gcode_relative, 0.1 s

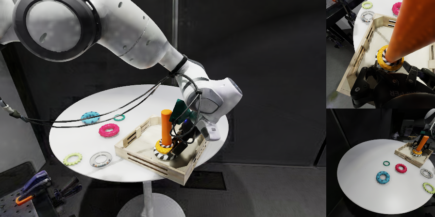R 612 -78 31, -31 49 -82, 85 53 -1, 88. Camera 184 -484 528, 61 64 -48, 72 -69 -1

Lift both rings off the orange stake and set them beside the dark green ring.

G91 G1 X0.2 Y0.0 Z0.4 A0.2 B0.0 C0.2 S77.9
